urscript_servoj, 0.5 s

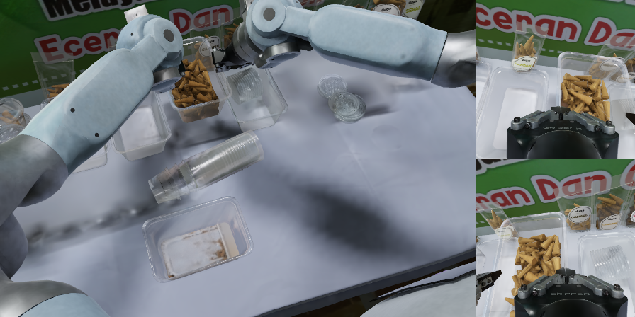R joints 11 74 -50 63 119 -28 49, 716 9 170, 52 20 -83, 2 -98 -22, 2. L joints -16 -60 57 -69 -123 28 -46, 714 129 170, 53 -9 -84, 3 -99 13, 2. Camera 66 188 872, 50 -18 -85, -32 -95 1
servoj([0.1859, 1.2859, -0.8682, 1.1003, 2.0811, -0.4837, 0.8489]) # right
rq_move(251) # right
servoj([-0.2791, -1.0544, 1.0002, -1.2055, -2.1486, 0.4841, -0.8054]) # left
rq_move(250) # left

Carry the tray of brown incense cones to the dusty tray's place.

servoj([0.1887, 1.2842, -0.8679, 1.1030, 2.0812, -0.4806, 0.8432]) # right
rq_move(255) # right
servoj([-0.2810, -1.0526, 0.9996, -1.2086, -2.1489, 0.4813, -0.8037]) # left
rq_move(255) # left
